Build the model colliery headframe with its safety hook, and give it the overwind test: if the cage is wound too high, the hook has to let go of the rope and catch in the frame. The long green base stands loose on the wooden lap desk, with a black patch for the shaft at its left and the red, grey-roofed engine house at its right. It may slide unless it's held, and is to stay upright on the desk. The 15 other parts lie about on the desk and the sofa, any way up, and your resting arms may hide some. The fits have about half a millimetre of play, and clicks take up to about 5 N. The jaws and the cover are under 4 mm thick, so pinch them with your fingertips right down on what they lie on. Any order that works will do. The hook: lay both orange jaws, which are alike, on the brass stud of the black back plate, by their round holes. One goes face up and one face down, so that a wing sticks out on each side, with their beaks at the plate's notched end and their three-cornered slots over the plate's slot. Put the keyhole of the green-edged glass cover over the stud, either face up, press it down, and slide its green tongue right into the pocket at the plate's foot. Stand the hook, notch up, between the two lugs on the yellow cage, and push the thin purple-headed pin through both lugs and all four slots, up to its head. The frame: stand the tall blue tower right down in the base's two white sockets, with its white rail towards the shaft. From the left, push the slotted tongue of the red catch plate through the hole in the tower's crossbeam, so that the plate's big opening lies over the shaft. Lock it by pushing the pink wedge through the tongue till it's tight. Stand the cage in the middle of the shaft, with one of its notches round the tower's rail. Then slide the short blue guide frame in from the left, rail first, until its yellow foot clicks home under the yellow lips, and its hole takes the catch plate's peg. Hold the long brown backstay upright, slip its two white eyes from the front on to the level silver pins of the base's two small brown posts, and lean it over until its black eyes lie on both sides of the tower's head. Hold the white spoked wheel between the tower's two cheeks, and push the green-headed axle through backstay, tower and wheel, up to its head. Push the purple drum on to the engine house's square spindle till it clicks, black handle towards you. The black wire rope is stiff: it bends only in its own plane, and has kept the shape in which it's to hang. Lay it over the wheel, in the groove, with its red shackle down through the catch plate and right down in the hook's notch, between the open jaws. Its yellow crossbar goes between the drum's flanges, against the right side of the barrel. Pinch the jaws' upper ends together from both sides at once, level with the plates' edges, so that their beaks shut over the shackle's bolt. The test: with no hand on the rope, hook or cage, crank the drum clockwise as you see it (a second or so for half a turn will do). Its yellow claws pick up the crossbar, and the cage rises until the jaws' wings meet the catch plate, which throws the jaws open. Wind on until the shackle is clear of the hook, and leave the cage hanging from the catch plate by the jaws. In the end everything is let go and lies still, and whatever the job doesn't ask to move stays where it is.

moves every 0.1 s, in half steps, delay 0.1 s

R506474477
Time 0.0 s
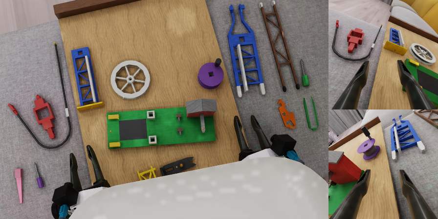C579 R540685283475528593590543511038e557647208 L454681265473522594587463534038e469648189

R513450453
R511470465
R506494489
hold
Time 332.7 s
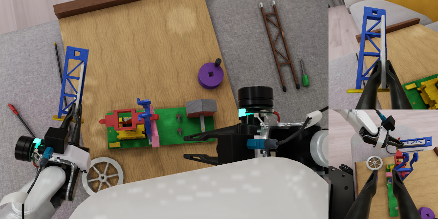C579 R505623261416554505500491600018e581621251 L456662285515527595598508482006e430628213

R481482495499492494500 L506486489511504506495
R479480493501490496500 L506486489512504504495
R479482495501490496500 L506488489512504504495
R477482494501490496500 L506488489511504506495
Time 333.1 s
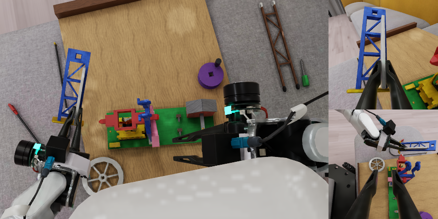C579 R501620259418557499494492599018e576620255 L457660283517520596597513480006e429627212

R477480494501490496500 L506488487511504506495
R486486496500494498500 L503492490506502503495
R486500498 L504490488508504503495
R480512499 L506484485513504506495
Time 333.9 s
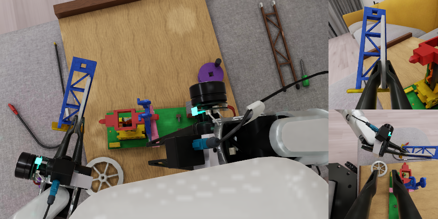C579 R493620258420560494487492599018e566621260 L460654277521505598595524478006e428626209

L509484481515504506495
L509478479517506507495
L509482483515506508495
L509482483517506509495
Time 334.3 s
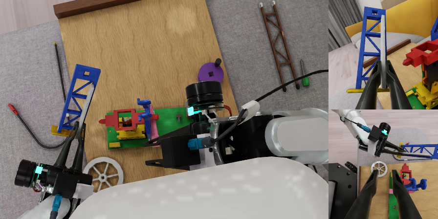C579 R492620258420560494487492599018e566621261 L461650274524496597592531478006e428627206

L509480479519506507495
L509480479517506509495e501504480
L509482481515506508495e503506478
L509482481515506506495
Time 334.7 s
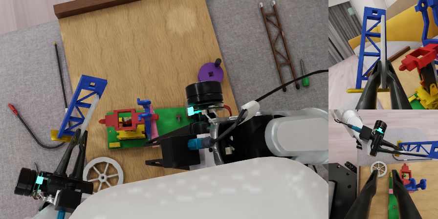C579 R492620258420560495487492599018e566621261 L463646270529485595589540479006e428627204

L511480481517506507495
L509480481517506507495
L509482481515506506495
L509482481517506509495
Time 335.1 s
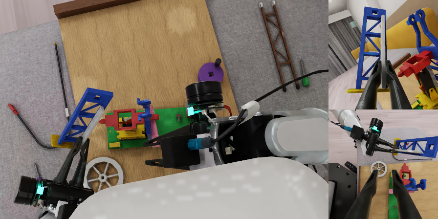C579 R492620258420560495487492599018e566621261 L465642266534476591586547480006e427627201

L509480479517506509495e505506479
L511480479517506507495e506508475
L509484481515506506495
L509482481517506507495
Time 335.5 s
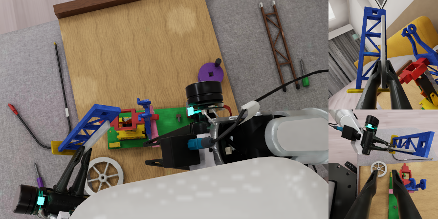C579 R492620258420560495487492599018e566621261 L467638262539467586582554483006e428627198

L509480481517506507495
L509478479517506509495
L509480481517506509495e505506479
L511482481519506509495e509512477
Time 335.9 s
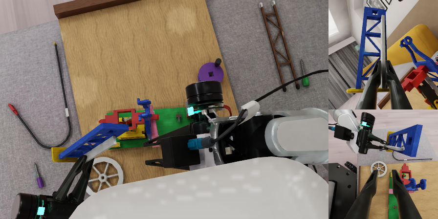C579 R492620258420560495487492599018e566621261 L469634258545459579578561487006e427626197

L511484479519506507495
L513482480521508507495
L508488487513506506495
L510504498508502503495e516520488
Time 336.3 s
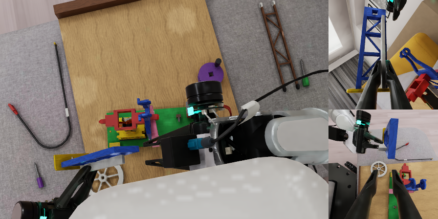C579 R492620258420560495487492599018e566621261 L471631254551452571574566491006e429627195

L514512500508502503495e526532488
L516516502
L514514502504502501495
L514512502506502503495
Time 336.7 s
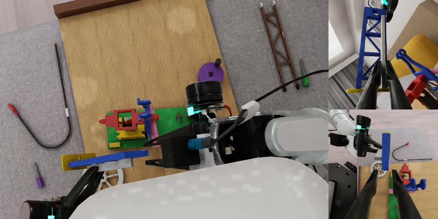C579 R492620258420560495487492599018e566621261 L474633254553450569573568494006e432632193

L512510502e526524492
L512510502e530526486
L508510501
L508508501
